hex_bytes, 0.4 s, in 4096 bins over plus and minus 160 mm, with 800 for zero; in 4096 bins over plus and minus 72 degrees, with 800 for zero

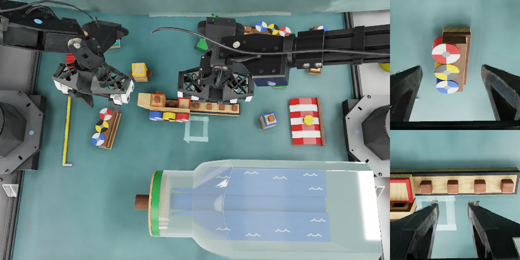R 44 587 197, -2 100 1, 100 2 -6, 27. L -206 593 185, -5 96 -26, 98 -1 -21, 55. Camera 667, 1 98 21, 100 -1 0

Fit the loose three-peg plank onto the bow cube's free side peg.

8008008008008008009727FA7E195A80D806805256
